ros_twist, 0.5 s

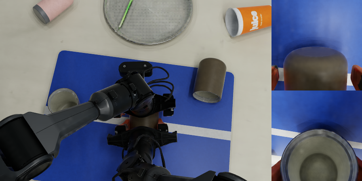R 275 -32 47, 70 -2 -72, -11 99 -13, 75. L 318 -26 48, 17 -9 -98, 10 -99 10, 99. Camera -12 -42 993, 37 4 -93, 11 -99 0

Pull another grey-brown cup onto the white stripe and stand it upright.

right_twist: {linear: {x: 0.000, y: 0.000, z: 0.000}, angular: {x: 0.00, y: 0.00, z: 0.00}}
right_gripper: {position: 0.060}
left_twist: {linear: {x: -0.005, y: 0.036, z: 0.118}, angular: {x: 0.07, y: -0.03, z: -0.10}}
left_gripper: {position: 0.099}
